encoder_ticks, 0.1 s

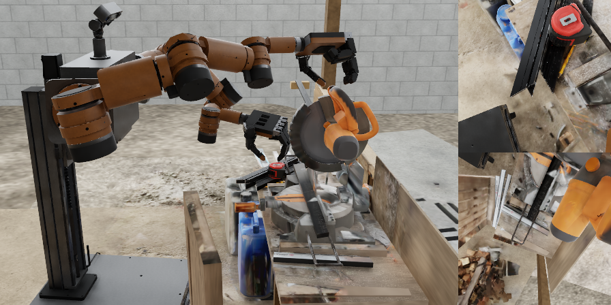R joints 15 82 136 35 15 -21 -80, 724 -68 535, 18 -15 -97, -96 17 -21, 65, tips -95 -72 151, -113 -138 155, -90 -157 152, -37 -90 43, -19 -109 35. L joints -125 -70 -29 99 -139 72 -71, 523 175 173, 0 0 -100, 94 35 0, 57, tips -95 73 150, -107 129 151, -83 148 149, -37 90 43, -19 109 34. Camera 553 -1776 902, -9 93 -34, 99 10 0
2218,2986,3598,2441,2214,1811,1138,65,-95,-72,151,-113,-138,155,-90,-157,152,-37,-90,43,-19,-109,35,625,1246,1718,3175,462,2865,1239,57,-95,73,150,-107,129,151,-83,148,149,-37,90,43,-19,109,34

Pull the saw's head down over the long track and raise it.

2227,2988,3596,2440,2234,1814,1123,64,-95,-72,150,-114,-138,155,-91,-158,152,-37,-90,43,-19,-109,35,625,1246,1718,3175,462,2865,1239,56,-94,72,150,-107,129,150,-82,147,149,-37,91,43,-19,109,35
